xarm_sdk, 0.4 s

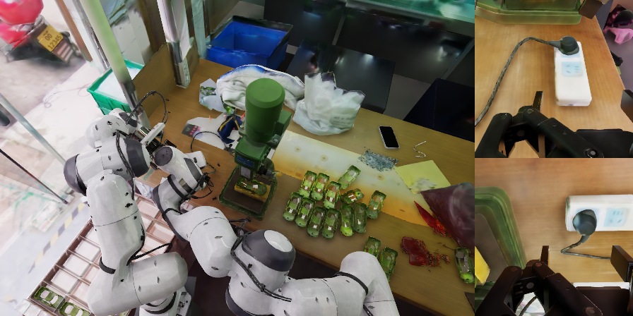R 466 245 113, 32 -17 -93, 40 91 -3, 70. L 535 375 76, -36 -75 -55, -92 39 6, 85. Camera -91 46 1138, 54 3 -84, 8 -100 1
right.set_servo_cartesian([465.8, 245.4, 112.8, -178.1, 21.3, 156.9])
right.set_gripper_position(680)
left.set_servo_cartesian([534.8, 374.8, 76.1, 174.1, -56.3, -108.1])
left.set_gripper_position(820)

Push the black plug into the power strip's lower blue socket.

right.set_servo_cartesian([465.7, 245.0, 115.9, -178.1, 21.3, 156.8])
right.set_gripper_position(676)
left.set_servo_cartesian([536.3, 375.0, 79.6, 174.5, -56.5, -108.3])
left.set_gripper_position(815)
